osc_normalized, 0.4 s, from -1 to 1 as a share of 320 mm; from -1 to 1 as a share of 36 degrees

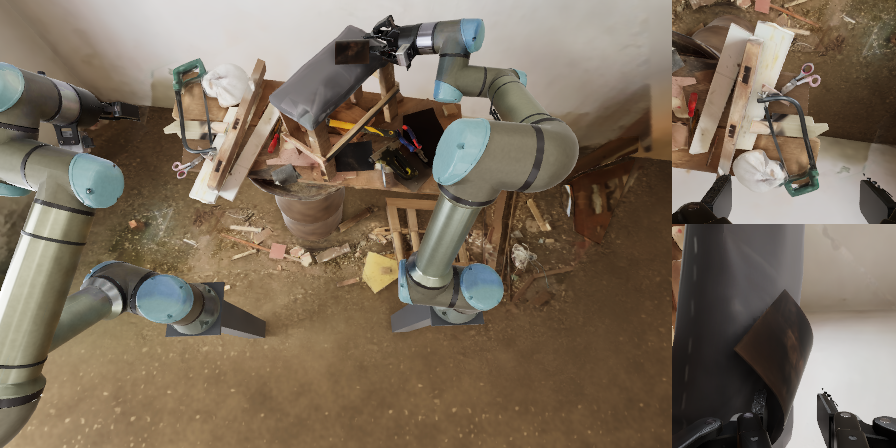R 718 -159 336, 48 75 -45, 24 38 89, 38. L 378 458 445, 51 -1 -86, 0 100 -1, 88. Camera -152 -13 1092, 36 -2 -93, -4 -100 1

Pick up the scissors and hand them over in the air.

[-0.019, -0.029, 0.005, 0.000, 0.000, 0.000, 0.13, 0.000, 0.000, 0.000, 0.000, 0.000, 0.000, -1.00]
